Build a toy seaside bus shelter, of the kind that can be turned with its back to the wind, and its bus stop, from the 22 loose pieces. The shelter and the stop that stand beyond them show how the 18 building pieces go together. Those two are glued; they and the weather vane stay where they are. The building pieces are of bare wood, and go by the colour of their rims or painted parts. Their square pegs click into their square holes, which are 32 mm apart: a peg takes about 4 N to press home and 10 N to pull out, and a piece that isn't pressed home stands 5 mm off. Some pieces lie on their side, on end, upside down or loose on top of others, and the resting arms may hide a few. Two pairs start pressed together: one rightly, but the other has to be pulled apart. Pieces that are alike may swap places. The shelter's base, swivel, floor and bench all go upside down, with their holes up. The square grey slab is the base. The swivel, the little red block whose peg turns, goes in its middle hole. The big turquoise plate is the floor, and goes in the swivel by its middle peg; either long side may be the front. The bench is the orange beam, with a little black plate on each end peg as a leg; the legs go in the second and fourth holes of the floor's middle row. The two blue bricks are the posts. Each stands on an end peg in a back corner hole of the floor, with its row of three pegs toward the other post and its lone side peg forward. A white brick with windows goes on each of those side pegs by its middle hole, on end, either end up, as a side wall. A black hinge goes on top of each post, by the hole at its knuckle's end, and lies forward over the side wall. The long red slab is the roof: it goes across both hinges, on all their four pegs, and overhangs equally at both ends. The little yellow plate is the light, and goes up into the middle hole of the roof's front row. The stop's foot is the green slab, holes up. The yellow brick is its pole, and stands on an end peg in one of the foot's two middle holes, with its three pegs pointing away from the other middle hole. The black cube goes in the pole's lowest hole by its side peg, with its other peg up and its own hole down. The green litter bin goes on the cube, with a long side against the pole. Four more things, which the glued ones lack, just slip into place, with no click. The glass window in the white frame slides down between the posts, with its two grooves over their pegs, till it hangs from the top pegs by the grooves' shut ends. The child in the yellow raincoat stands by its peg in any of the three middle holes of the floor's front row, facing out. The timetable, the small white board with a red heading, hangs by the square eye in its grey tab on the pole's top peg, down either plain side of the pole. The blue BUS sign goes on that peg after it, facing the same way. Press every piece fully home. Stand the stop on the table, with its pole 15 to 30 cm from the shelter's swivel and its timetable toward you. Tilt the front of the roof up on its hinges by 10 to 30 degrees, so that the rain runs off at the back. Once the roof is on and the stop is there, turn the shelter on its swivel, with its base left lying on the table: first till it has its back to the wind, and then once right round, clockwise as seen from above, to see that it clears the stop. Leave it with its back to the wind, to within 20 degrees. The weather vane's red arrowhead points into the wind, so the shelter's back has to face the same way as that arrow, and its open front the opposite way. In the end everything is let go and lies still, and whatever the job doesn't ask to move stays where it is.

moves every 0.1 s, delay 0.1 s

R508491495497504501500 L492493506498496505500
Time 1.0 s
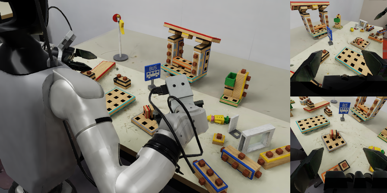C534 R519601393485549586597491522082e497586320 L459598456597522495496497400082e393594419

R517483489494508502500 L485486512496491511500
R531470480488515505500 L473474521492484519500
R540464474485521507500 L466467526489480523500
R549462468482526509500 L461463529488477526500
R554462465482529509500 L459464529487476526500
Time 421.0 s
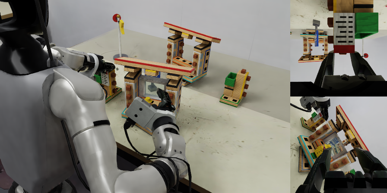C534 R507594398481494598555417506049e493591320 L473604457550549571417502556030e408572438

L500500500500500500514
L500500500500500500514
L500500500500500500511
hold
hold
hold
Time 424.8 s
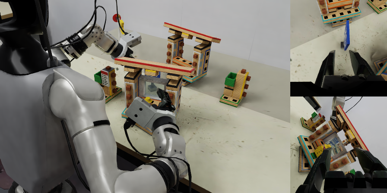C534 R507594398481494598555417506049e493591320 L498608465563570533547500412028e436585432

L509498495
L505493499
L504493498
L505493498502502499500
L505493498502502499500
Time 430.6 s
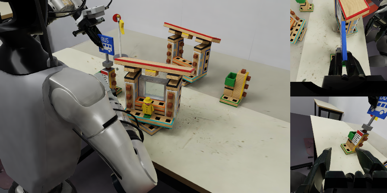C534 R465606420457519588584473547049e499599336 L469584457560569459444499417006e414562440

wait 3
L499502500501500500494
L499503501502499500494
L499504500
L499505500
L499505499
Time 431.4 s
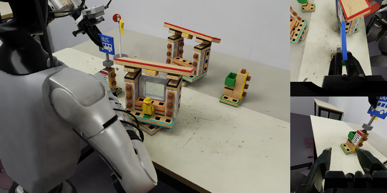C534 R465606420457519588584473547049e499599336 L469583457561569461445501417006e413562440

L499504500
L499504500e499495499
L500505500e499494499
L499507499
L499507499
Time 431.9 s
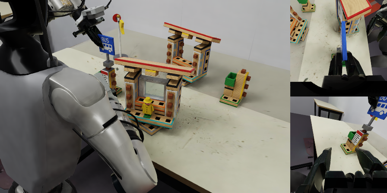C534 R465606420457519588584473547049e499599336 L469584457561569461445502417006e412561440

L499505500
L499505500
L499504500
L499504500
L499504500
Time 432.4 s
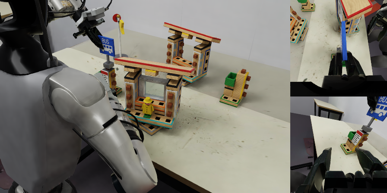C534 R465606420457519588584473547049e499599336 L469585457561569461445501417006e412561440

L499504499
L499504499
L499504500
L499503500
L499503500
L499503500
L499503500
L499503500
L499503500
L499503500
L499503500
L499503500
L499503500
L499497500
L499492499500500500494
L498492500
L500492500
L501492500
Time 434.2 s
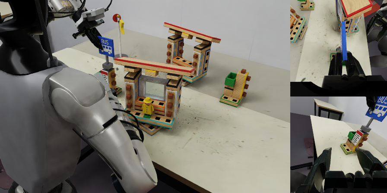C534 R465606420457519588584473547049e499599336 L469585457560569460445499416006e412560440

L501492500
L501492500
L501492500
L501493500
L501496500
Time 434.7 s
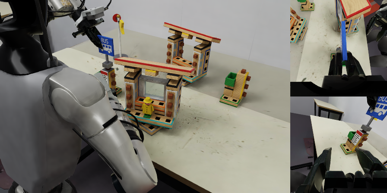C534 R465606420457519588584473547049e499599336 L469584457560569460445500416006e412560440

L500497500
L500499500
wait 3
L500500500499501501494
L500501500
L500502501
